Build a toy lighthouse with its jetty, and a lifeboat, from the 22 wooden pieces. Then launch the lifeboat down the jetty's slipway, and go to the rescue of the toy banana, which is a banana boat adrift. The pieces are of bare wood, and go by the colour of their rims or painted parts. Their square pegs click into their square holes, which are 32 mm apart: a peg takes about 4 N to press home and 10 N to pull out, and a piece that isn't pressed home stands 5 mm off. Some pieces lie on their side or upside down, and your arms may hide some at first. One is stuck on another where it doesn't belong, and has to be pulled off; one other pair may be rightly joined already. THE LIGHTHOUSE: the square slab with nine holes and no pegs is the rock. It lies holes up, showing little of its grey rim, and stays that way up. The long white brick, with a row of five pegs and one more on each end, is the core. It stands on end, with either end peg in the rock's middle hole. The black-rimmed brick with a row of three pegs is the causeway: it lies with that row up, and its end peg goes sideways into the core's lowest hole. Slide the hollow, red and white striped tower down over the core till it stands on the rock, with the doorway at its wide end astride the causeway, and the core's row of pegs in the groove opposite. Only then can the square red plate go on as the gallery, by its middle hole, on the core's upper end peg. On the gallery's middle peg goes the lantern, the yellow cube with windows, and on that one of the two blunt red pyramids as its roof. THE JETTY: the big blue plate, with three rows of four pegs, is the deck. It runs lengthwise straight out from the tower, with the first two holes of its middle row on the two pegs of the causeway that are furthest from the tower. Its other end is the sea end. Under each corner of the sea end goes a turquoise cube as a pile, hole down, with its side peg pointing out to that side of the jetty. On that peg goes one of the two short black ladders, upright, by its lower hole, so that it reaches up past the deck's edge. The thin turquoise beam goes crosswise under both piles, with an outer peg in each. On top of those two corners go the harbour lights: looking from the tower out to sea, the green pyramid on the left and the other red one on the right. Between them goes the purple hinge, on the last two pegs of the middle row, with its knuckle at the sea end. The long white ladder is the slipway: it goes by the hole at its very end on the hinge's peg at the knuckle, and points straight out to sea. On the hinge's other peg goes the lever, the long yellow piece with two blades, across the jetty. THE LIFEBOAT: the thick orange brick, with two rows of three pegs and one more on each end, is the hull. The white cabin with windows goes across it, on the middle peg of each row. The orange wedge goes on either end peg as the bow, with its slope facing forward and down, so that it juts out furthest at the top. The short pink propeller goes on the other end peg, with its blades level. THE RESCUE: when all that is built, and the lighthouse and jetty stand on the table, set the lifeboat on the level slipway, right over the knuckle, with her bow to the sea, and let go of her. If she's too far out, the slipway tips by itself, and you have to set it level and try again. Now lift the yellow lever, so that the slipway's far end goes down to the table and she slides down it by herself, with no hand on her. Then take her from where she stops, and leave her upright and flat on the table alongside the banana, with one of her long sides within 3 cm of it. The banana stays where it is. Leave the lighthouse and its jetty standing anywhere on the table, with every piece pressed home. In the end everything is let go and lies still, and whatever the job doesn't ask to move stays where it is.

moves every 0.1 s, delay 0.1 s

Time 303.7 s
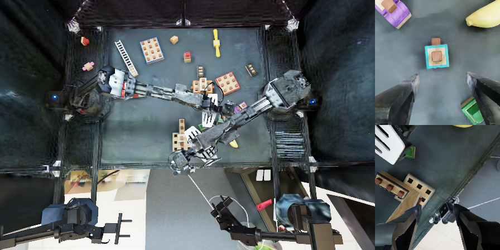C579 R510722276501600499559499419047 L534754309542590491482499402053

L516505499500498497500
L511500498
L510497499
L510496499500500497500
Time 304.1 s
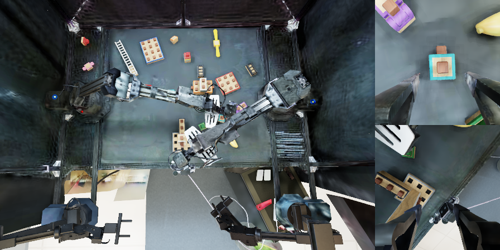C579 R510722276501600499559499419047 L537759309543590492484499401053

L511498498
L510495497
L509496498
L509494498
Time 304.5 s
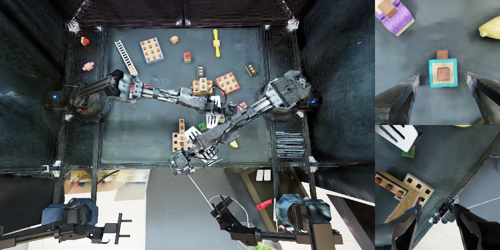C579 R510722276501600499559499419047 L539761309543590492484499401053

L508496498
L508496498
L507493498
L506491498
